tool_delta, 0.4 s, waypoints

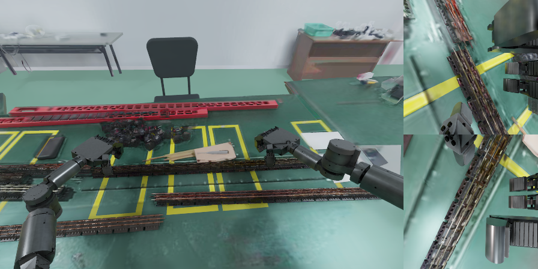R 292 633 582, 0 100 -1, -9 -1 -100, 76, tips -59 -50 146, -81 -136 145, -57 -155 142, -6 -90 65. L -394 634 539, 0 100 -5, -13 5 99, 74, tips -59 71 137, -72 152 129, -51 180 130, -11 105 33. Base. Camera 696, 0 66 75, 100 0 0

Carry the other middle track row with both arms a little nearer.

R501498543501500501503t500499500i501502500m500500500r500500500 L492510544499500501504t500501500i500499500m501498500r500500500
